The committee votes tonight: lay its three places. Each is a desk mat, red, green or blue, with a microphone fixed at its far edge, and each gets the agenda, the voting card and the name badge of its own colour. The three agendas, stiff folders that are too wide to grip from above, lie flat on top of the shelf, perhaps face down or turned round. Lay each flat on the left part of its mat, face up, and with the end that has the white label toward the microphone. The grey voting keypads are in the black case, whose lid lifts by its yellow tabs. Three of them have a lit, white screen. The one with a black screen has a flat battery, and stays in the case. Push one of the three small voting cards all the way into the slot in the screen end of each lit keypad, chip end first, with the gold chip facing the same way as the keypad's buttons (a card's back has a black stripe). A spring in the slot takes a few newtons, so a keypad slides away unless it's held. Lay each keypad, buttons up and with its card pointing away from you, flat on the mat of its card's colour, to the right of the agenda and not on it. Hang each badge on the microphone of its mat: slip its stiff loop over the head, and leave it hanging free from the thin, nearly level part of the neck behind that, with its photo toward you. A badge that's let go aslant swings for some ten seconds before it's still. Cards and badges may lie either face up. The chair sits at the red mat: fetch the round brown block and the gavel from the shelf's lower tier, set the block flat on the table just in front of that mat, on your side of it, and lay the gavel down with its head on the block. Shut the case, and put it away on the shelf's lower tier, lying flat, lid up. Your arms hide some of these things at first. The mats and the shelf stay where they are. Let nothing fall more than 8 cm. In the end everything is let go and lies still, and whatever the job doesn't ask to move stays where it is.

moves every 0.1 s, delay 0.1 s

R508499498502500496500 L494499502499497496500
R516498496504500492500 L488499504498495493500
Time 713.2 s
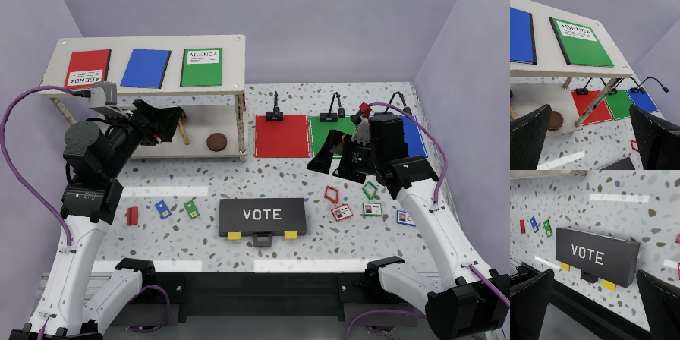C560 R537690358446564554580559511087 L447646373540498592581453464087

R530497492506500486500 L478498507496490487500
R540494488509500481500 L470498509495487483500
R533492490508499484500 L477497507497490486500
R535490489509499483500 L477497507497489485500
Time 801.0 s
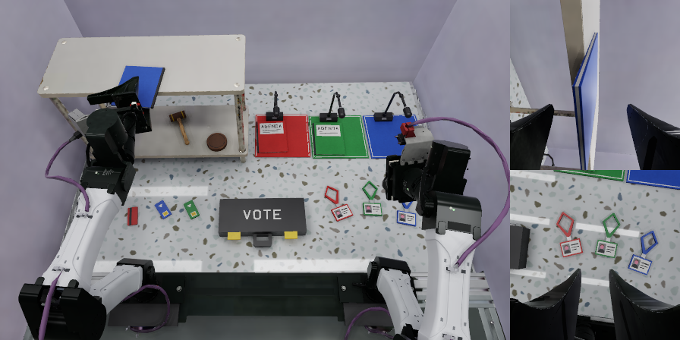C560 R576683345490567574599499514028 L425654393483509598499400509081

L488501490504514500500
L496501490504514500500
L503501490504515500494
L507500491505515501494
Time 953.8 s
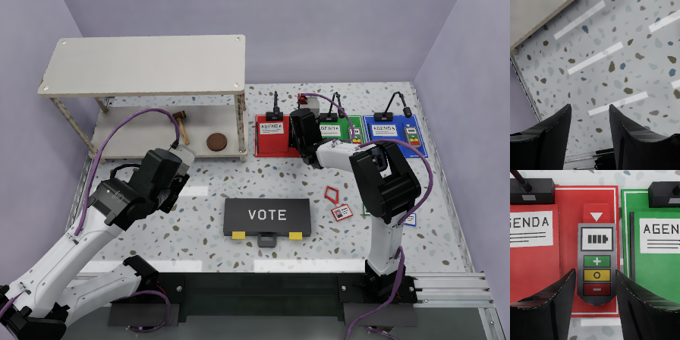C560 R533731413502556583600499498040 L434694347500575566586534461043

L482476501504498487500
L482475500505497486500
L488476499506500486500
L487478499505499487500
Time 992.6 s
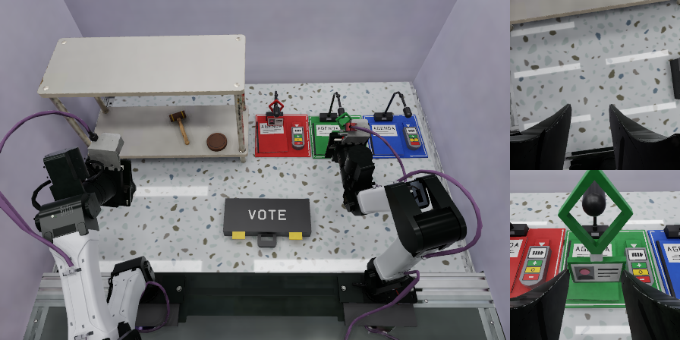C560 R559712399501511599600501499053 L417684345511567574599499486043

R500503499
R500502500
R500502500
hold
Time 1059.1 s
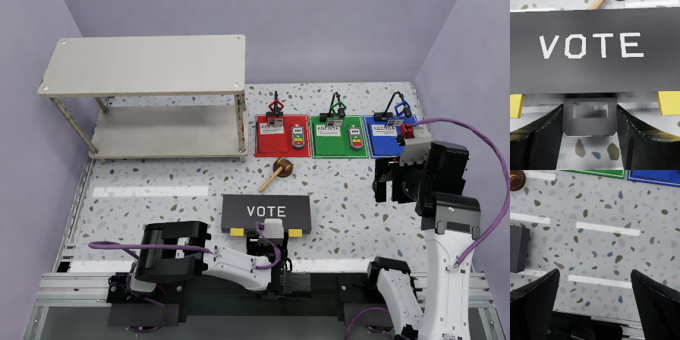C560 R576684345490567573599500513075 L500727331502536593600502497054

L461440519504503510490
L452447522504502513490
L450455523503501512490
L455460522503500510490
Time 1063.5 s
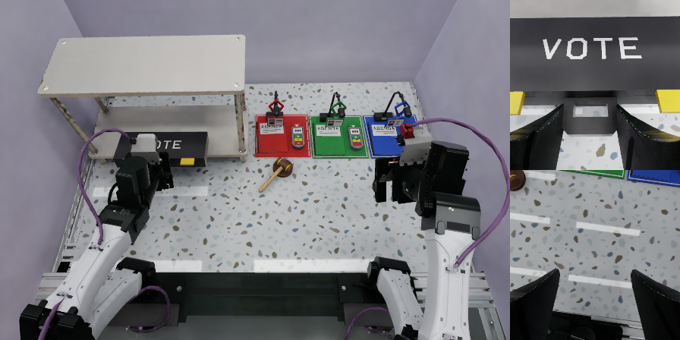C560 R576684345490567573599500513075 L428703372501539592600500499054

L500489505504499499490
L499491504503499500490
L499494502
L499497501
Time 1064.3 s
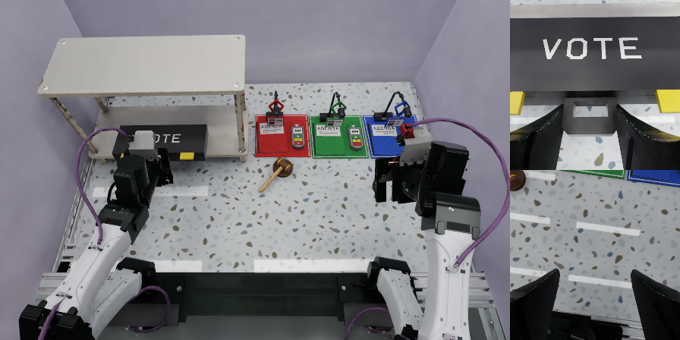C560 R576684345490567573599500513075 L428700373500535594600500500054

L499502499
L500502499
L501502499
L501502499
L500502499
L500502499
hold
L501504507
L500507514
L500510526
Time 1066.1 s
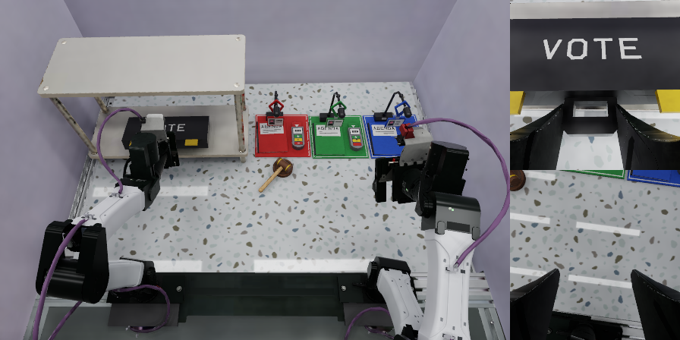C560 R576684345490567573599500513075 L427713394497541591600502502054

L501503527506502498490
L501505520506502498490
L501507515506502498490
L501503511505502498490
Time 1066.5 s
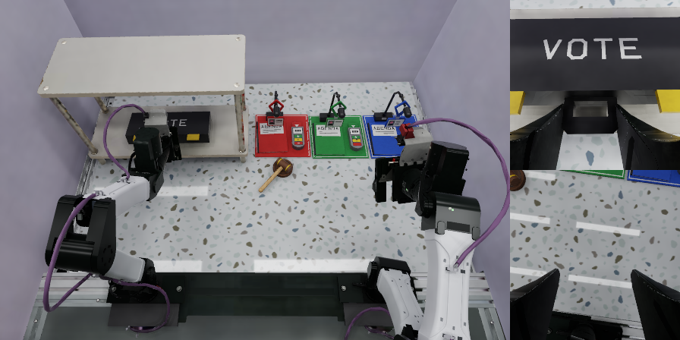C560 R576684345490567573599500513075 L428716400498539592600501502054

L501505507504502499490
L500507505503501499490
L500509504
L500511502
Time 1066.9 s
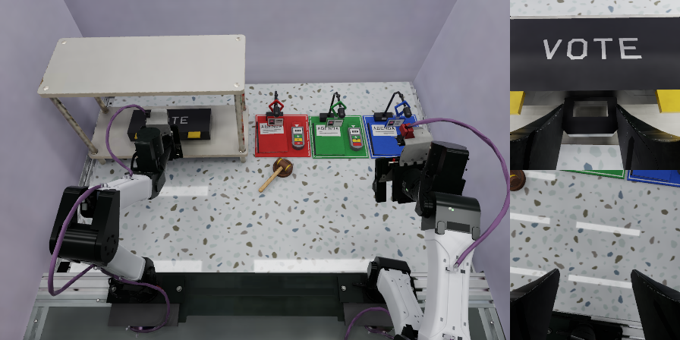C560 R576684345490567573599500513075 L428717403498536593600501502054

L500513499
L500514497
L500516495
L499517494
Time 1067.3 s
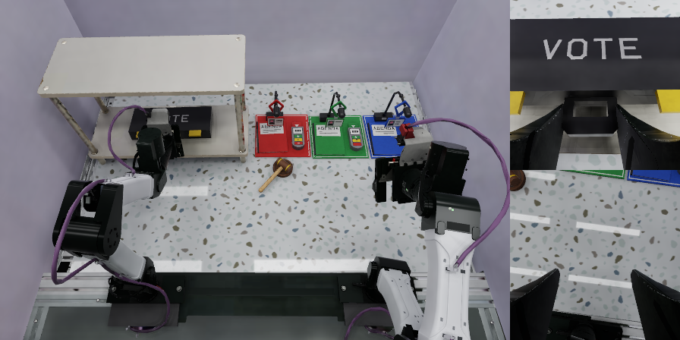C560 R576684345490567573599500513075 L428718405498534594600500502054

L499517493
L499516491497502499490
L499516490497502499490
L499515490497502500490
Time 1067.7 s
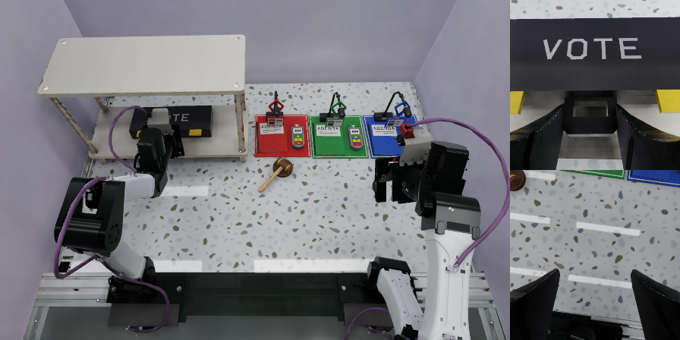C560 R576684345490567573599500513075 L428718406498533594600500502054

L498515490497501500490
L498515490496501500490
L499515490496501500490
L499514492496501500490
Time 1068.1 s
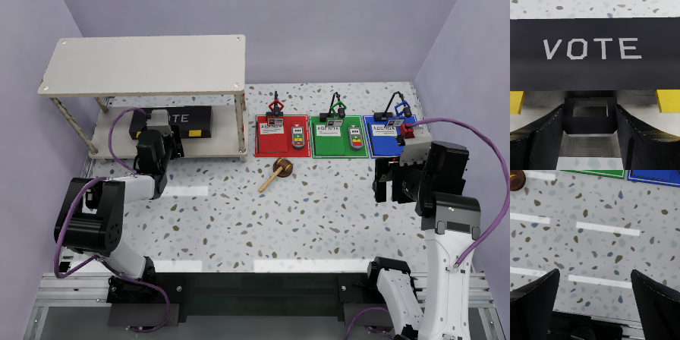C560 R576684345490567573599500513075 L428719405499532595600500501054

L500513493495501500490
L500512494495501500490
L501511494495501501490
L501511494495501501490
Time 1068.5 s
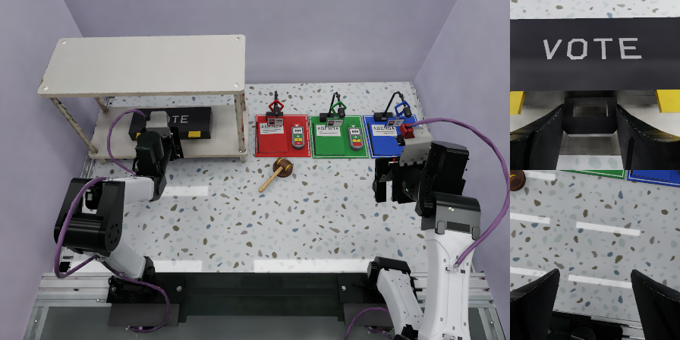C560 R576684345490567573599500513075 L428719404499531595600499501054

L501511495495500501490
L501511495495500501490
L500511495495500501490
L500510495495500501490
L500510495495500501490
L500510495495500501490
L500510495496500501490
L500509496496500501490
L499508496496500501490
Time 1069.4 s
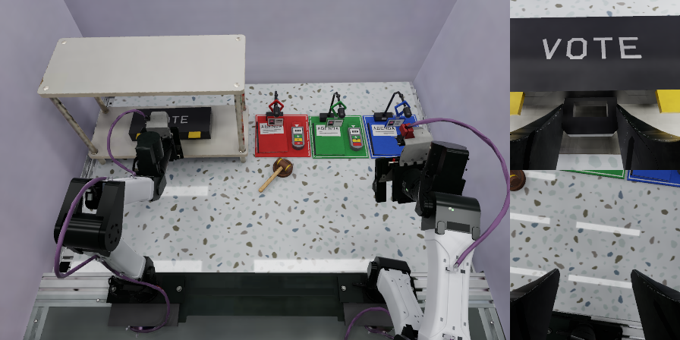C560 R576684345490567573599500513075 L428719404499532595600499501054

L499508496496500500490
L499507497
L500505498
L500502499
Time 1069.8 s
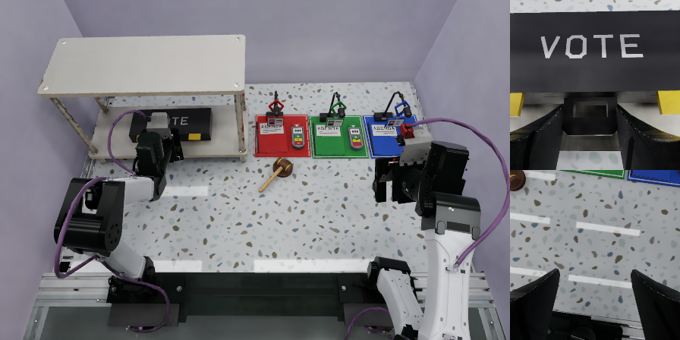C560 R576684345490567573599500513075 L428721403499535594600499501054

hold
hold
L501499500501500500523
L501499500501500500523
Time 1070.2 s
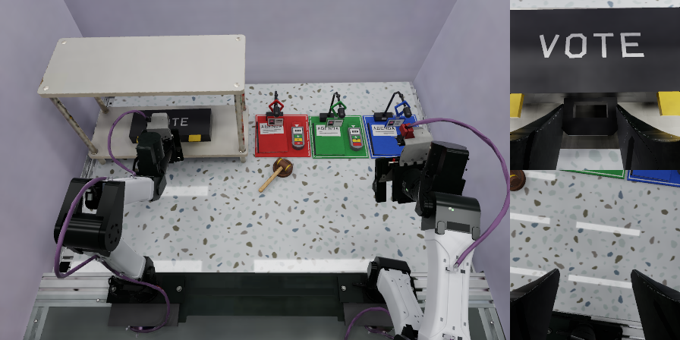C560 R576684345490567573599500513075 L428722403499536593600499501054

L500499501501500500522
L501496502
L501497502
L502497502
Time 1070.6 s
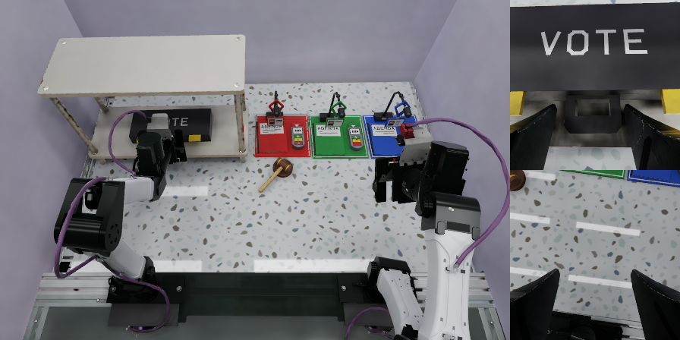C560 R576684345490567573599500513075 L427722403498537593600501501075

L502497502
L502495497
L502493492
L502490481
L502486474
L502487480503500498500
L503483484504500498500
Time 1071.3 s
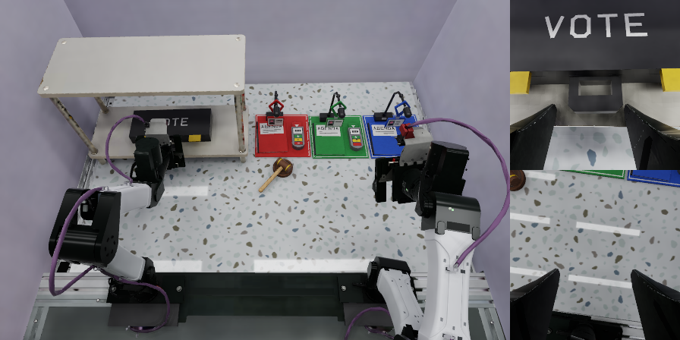C560 R576684345490567573599500513075 L426722395498540592600501501075

L504481488506500498500
L505478488506500498500
L505471493509500497500
L504467502512499497500
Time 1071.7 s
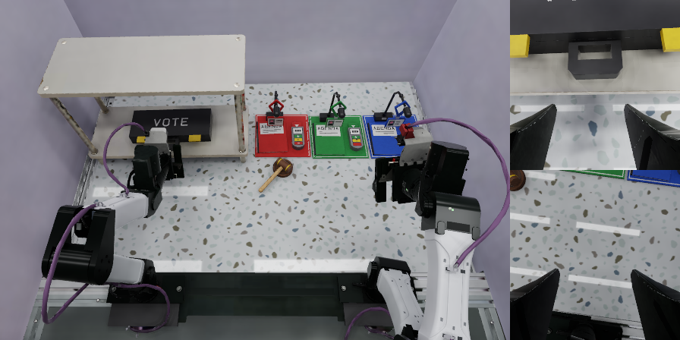C560 R576684345490567573599500513075 L426724388499545589600503500075

L503469504512499497500
L503472504512499497500
L503471504512498497500
L504468504513498497500
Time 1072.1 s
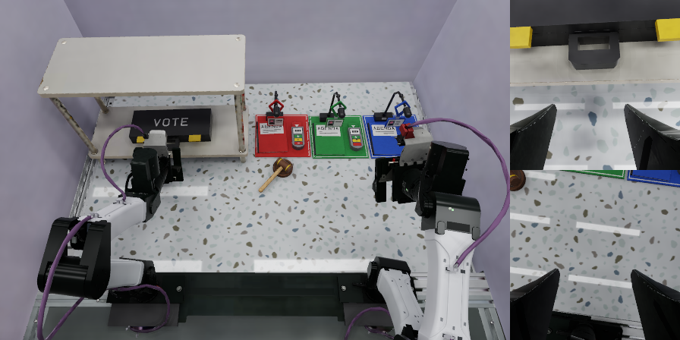C560 R576684345490567573599500513075 L426723385499546589600503499075

L504467505513498496500
L502468506513498496500
L501471509513498496500
L502473511512498496500
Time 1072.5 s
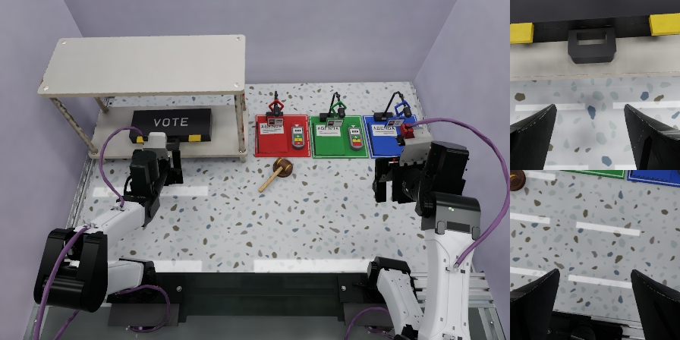C560 R576684345490567573599500513075 L427722382500545589600503499075

L502473512512498496500
L502472513513498496500
L502471514513498496500
L502471514513498496500
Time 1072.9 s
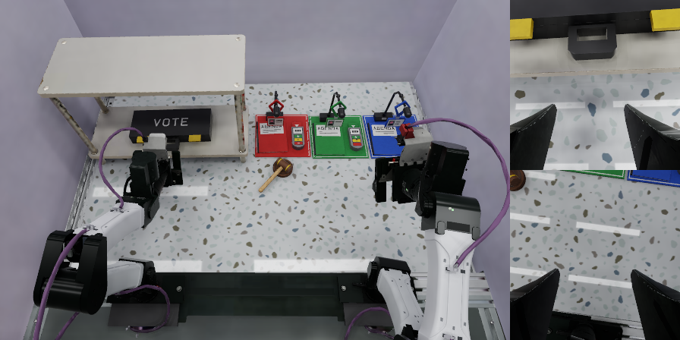C560 R576684345490567573599500513075 L427722382500545589600503499075

L502474514512498496500
L502477513511498497500
L502481511509499498500
L502485508507499499500
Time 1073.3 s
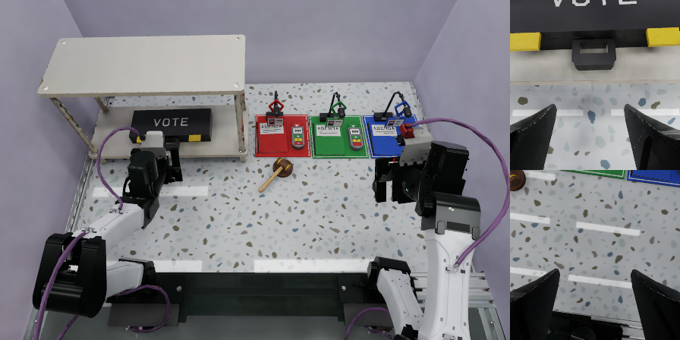C560 R576684345490567573599500513075 L427717384499539592600501501075

L501490506505500499500
L501494504
L500497502
hold
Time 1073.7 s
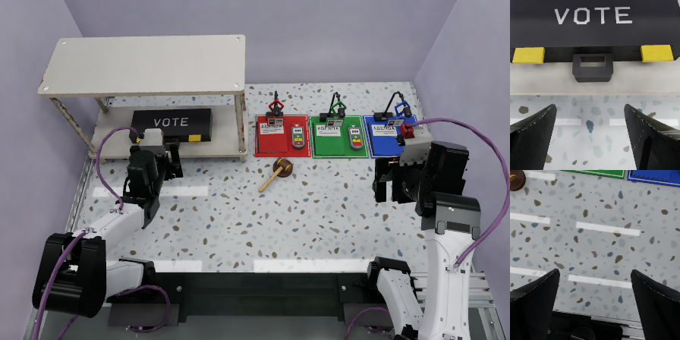C560 R576684345490567573599500513075 L427715386499534594600500501075

hold
hold
hold
hold
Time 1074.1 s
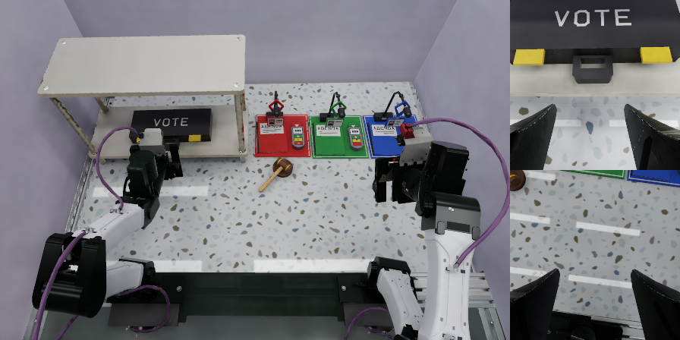C560 R576684345490567573599500513075 L427715386499534594600500501075

hold
hold
hold
L501502499
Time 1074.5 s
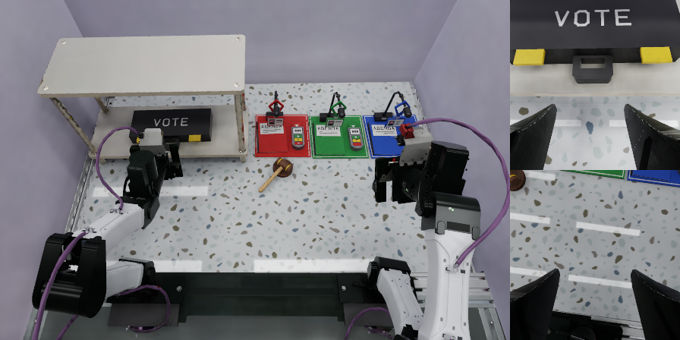C560 R576684345490567573599500513075 L427715386499534594600500501075

hold
hold
hold
hold
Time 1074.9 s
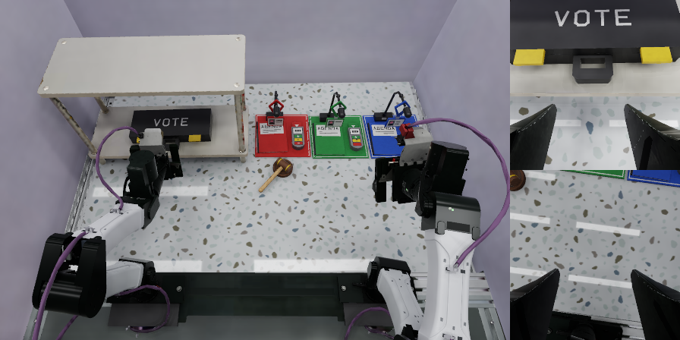C560 R576684345490567573599500513075 L427715386499534594600500501075

done
